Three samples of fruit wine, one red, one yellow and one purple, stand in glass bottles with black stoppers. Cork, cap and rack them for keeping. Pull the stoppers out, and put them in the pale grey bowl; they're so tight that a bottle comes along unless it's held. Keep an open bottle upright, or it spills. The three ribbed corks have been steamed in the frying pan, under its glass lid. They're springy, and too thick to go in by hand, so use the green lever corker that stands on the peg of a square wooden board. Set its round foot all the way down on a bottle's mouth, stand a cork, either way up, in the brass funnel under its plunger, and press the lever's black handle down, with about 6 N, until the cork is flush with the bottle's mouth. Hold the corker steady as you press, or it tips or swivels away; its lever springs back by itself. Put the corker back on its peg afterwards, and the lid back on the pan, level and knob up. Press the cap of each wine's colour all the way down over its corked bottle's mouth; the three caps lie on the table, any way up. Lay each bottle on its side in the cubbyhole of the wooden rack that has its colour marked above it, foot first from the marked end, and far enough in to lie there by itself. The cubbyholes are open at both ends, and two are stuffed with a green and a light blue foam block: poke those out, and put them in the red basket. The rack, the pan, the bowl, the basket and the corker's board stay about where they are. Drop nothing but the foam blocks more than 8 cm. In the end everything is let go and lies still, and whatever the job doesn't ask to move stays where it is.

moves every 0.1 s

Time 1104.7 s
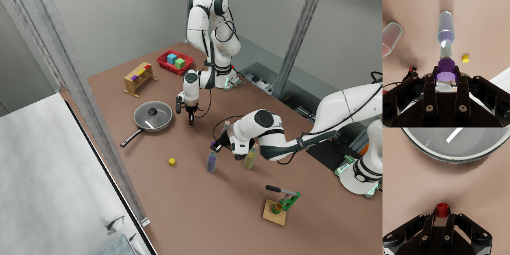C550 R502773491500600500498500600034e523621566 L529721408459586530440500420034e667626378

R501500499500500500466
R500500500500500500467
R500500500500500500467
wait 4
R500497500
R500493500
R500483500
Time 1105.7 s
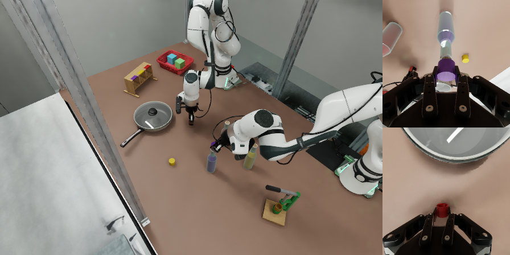C550 R502773491500600500498500600034e524621566 L529721408459586530440500420034e667626378

R500474500
R502463502500500499490
R502455505500501498490
R503453507499501496490
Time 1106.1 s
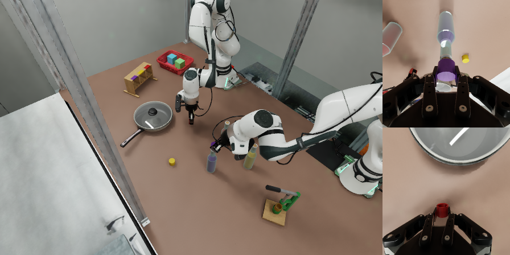C550 R502766487502600498499502600034e527618568 L529721408459586530440500420034e667626378

R504454507497502494490
R508457505495504490490
R512459503493505487490
R518457498491507483490
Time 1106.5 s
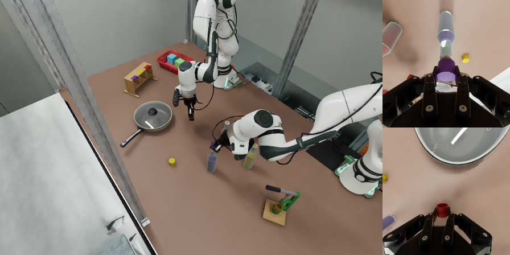C550 R504755484512599490505509599034e534614573 L529721408459586530440500420034e667626378

R522454493490508481490
R529448483488510476490
R534442475486511473490
R541438468484511469490
